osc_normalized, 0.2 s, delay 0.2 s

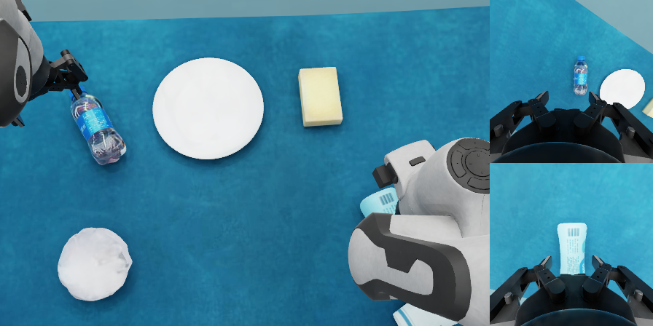R 301 -263 69, -1 0 -100, 28 -96 0, 85. L 524 267 186, 1 1 -100, 40 -92 0, 85. Camera 130 8 995, 32 -3 -95, -10 -99 0

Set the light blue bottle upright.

[-0.002, 0.000, -0.069, 0.000, 0.000, 0.000, -0.99, 0.000, 0.000, 0.000, 0.000, 0.000, 0.000, -0.99]
